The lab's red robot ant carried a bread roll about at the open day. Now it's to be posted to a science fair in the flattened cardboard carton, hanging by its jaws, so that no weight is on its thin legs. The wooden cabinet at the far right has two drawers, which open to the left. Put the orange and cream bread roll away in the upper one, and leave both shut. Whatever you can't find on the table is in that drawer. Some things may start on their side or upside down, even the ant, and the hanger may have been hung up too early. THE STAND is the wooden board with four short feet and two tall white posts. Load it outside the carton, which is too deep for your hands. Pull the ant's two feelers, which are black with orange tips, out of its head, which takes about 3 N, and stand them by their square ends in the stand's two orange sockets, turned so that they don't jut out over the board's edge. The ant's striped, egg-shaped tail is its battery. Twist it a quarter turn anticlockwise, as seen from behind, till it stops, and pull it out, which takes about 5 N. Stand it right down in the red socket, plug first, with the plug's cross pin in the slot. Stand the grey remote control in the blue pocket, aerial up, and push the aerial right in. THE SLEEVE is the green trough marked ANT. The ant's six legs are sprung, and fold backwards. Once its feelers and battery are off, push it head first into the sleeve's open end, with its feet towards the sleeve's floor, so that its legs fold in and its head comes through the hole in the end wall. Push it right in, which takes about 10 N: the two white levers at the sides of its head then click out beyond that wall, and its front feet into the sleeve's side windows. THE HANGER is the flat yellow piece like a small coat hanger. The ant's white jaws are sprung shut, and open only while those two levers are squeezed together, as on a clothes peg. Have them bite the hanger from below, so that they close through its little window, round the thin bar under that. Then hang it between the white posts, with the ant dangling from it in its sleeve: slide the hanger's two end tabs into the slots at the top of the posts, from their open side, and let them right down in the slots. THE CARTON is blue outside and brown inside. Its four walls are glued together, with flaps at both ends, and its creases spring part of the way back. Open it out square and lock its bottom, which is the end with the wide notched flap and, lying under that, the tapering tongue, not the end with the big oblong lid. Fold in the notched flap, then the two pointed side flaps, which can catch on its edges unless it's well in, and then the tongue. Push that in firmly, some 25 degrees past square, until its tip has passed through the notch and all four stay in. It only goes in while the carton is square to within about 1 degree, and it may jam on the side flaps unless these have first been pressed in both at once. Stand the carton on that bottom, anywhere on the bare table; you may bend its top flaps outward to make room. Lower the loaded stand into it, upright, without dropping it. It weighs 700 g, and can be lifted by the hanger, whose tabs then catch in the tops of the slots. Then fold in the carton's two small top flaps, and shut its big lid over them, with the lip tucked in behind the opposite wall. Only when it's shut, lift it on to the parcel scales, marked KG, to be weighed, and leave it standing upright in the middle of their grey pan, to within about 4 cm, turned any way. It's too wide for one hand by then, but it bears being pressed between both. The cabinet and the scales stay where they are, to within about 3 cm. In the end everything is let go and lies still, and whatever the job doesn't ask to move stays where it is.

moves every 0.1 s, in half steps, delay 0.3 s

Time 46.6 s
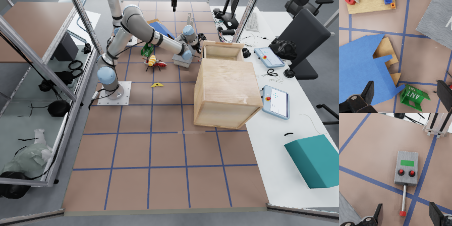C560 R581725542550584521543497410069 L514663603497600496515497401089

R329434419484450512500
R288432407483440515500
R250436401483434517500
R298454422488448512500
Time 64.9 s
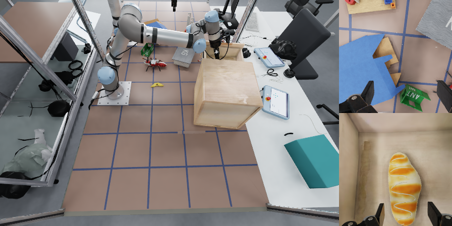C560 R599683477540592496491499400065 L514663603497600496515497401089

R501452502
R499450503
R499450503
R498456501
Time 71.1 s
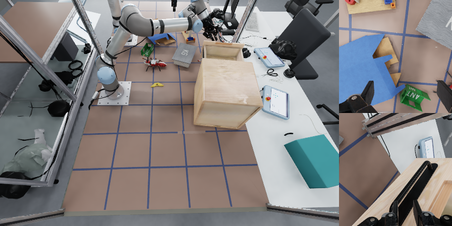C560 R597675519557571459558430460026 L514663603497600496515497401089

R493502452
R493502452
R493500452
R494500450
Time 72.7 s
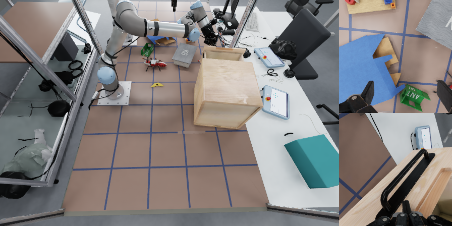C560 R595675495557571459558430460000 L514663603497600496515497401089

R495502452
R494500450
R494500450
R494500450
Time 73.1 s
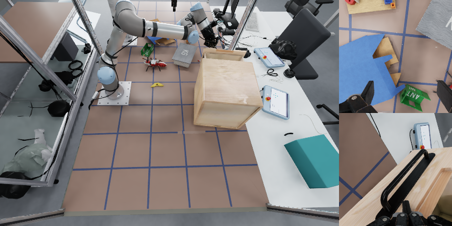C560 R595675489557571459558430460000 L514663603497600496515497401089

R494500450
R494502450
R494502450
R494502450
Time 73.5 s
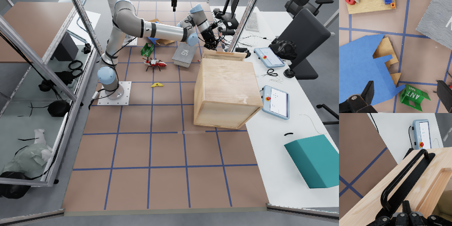C560 R594675483557571459558430460000 L514663603497600496515497401089

R494502450
R492502451
R492502451
R493502452
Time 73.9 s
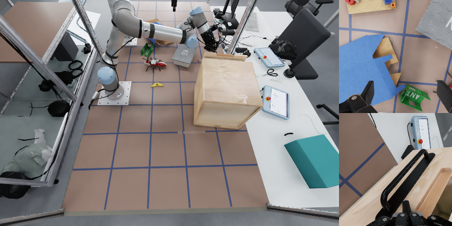C560 R594675477557571459558430460000 L514663603497600496515497401089

R493500452
R494500454
R496500458
R496502462
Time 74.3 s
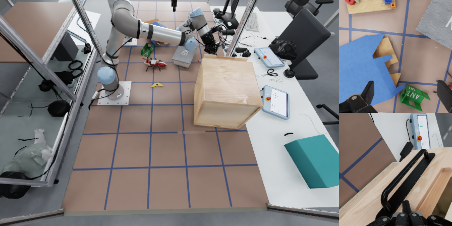C560 R593675472557571459558430460000 L514663603497600496515497401089

R497502466
R496502469
R495502471
R496502473
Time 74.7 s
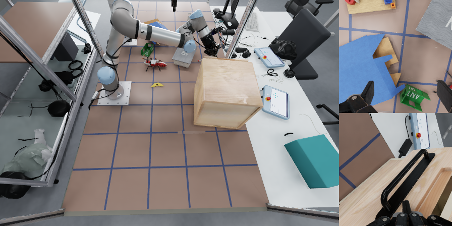C560 R592675466557571459558430460000 L514663603497600496515497401089

R495502476
R496502478
R497502479
R496502482
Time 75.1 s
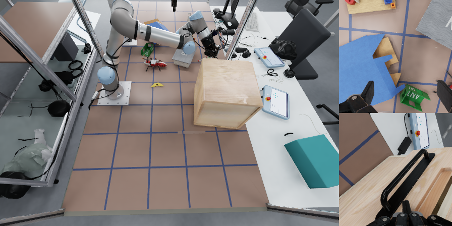C560 R592675463557571459558430460000 L514663603497600496515497401089

R497502484
R498502486
R498502490
R498502490
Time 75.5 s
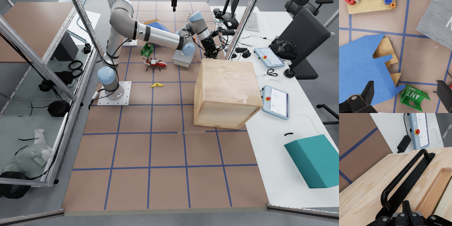C560 R592675460557571459558430460000 L514663603497600496515497401089

R498502490
R498502490
R498502492
R498502492
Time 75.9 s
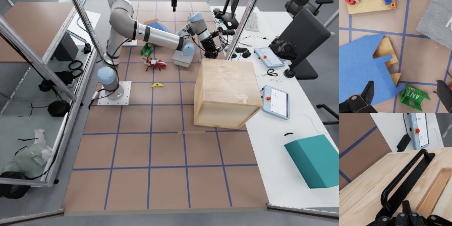C560 R592675459557571459558430460000 L514663603497600496515497401089

R498502492
R498502492
R498502492
R498502492
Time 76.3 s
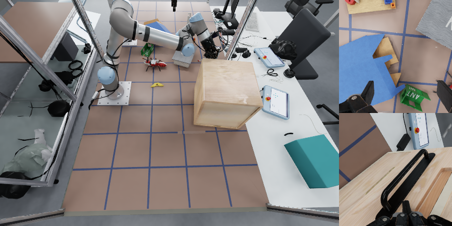C560 R592675458557571459558430460000 L514663603497600496515497401089

R496502491
R496500491
R496500491
R497500493
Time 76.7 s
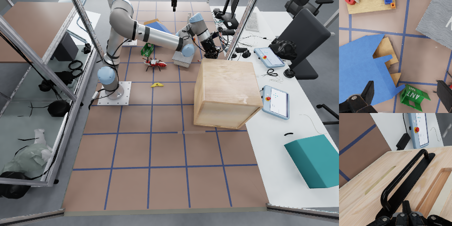C560 R592675457557571459558430460000 L514663603497600496515497401089

R498502496
hold
hold
hold
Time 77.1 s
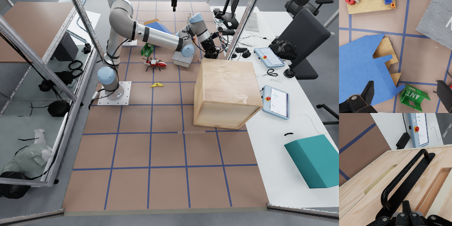C560 R592675456558571459558430460000 L514663603497600496515497401089

hold
R500502500
R500502504
R498498510
R494494516
R489486523
R484478527
R479470530
R477468531
R475466532
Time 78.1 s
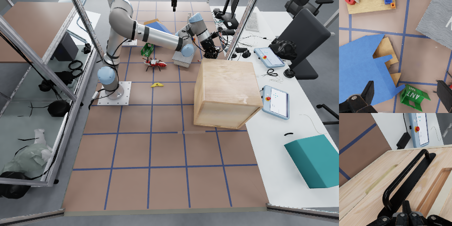C560 R591674457557571459558430460000 L514663603497600496515497401089

R475468532
R480474527
R485482520
R492488515
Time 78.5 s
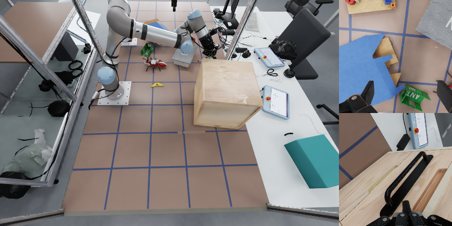C560 R588670460557571459558430460000 L514663603497600496515497401089

R493494510
R497496508
R498498505
R500500504
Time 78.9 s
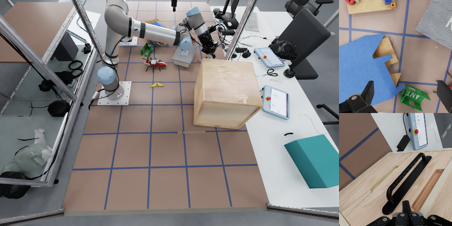C560 R586668463557571459558430460000 L514663603497600496515497401089

R500500504
hold
hold
hold
hold
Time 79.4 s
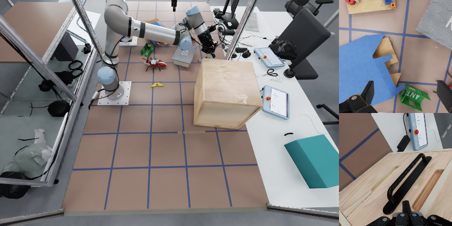C560 R586668463557571459558430460000 L514663603497600496515497401089

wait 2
R498504501499498503500
R496514506499494507500
R491532518496486515500
R481552531492476526500
R472574544491466537500
R458596557488454550500
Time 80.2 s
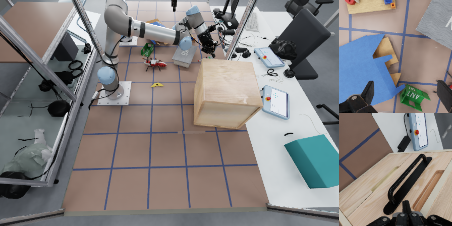C560 R586668464557571459559430460000 L514663603497600496515497401089

R445614570488444559500
R429630580488434568500
R411640588490426573500
R394648594493418579500
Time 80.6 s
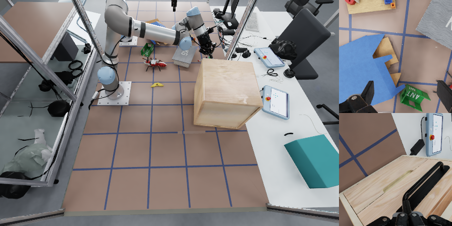C560 R583675468552578464573438471000 L514663603497600496515497401089

R375650601497412583500
R356648603501406586500
R339642604506402588500
R326632604513400589500
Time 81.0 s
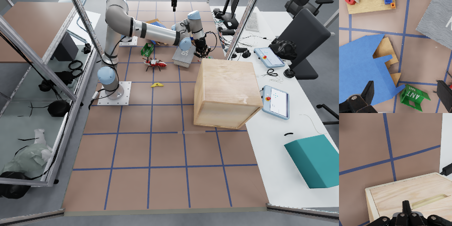C560 R573691479536589473593462499000 L514663603497600496515497401089

R311620602519400588500
R303604599527402587500
R297588595533404584500
R296572592538410581500
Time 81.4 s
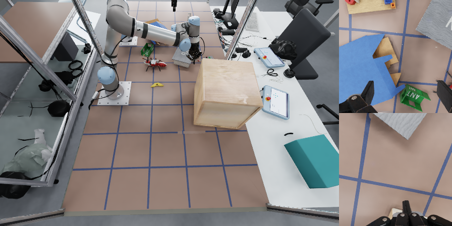C560 R555708491510598484593496537000 L514663603497600496515497401089

R297554586543416577500
R304538581546422574500
R312524575548430568500
R324510567549438563500
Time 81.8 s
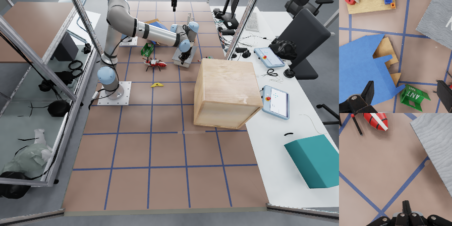C560 R532719503479598494568519571000 L514663603497600496515497401089

R341500561549448557500
R357494554545456549500
R378490546542464542500
R397488539535470537500
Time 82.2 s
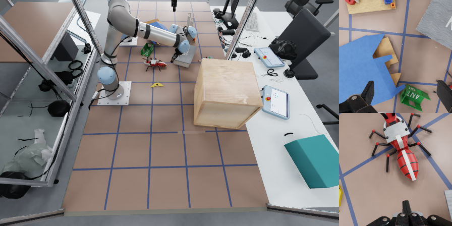C560 R509723512452588501537518591000 L514663603497600496515497401089

R420488531529478528500
R441490521521484521500
R462494513513490514500
R477498508508494507500
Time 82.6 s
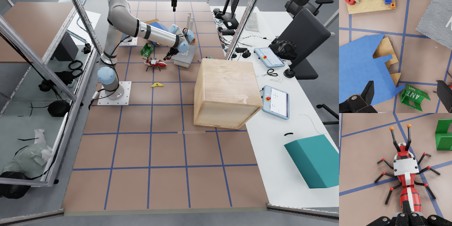C560 R494722518436577507518507598000 L514663603497600496515497401089

R486500504504498505500
R492502502
R496502500
hold
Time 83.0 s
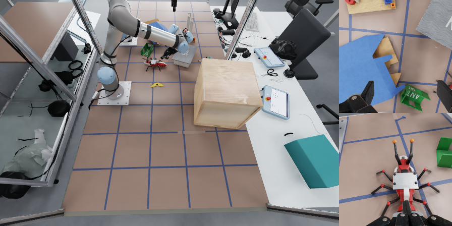C560 R489721520431572508513501599000 L514663603497600496515497401089

hold
hold
hold
hold
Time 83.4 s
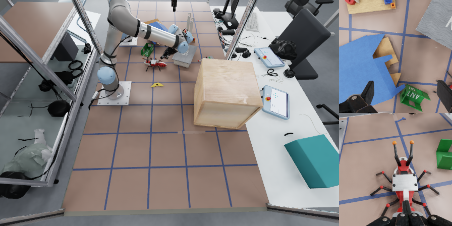C560 R488721520430571509513500599000 L514663603497600496515497401089

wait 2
R493510503500500500540
R487518506500500500540
R488518508500500500540
R483524510500500500540
R481528511500500500526
R482524508500500500511
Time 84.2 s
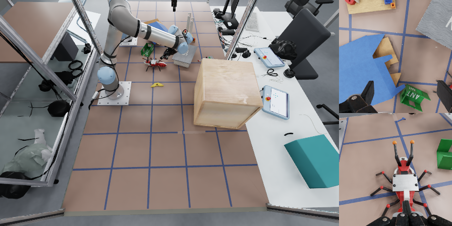C560 R487722520430571509513500599006 L514663603497600496515497401089

R480526509
R477528508
R477528508
R473530508
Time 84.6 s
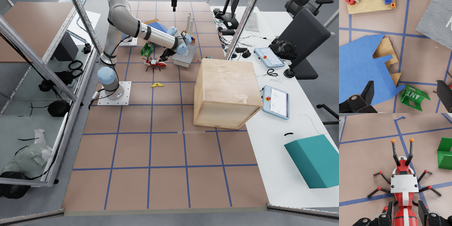C560 R485725521430571509513500599040 L514663603497600496515497401089

R472530506
R469532506
R468532506
R476524505
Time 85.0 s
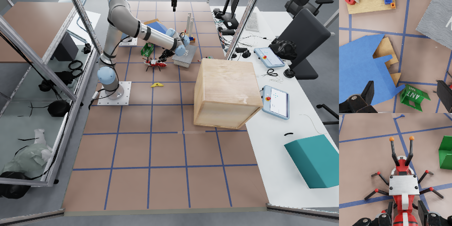C560 R482728522430571509513500599039 L514663603497600496515497401089

R482516504
R490508502
R495502503502500499460
R499500503502500499460
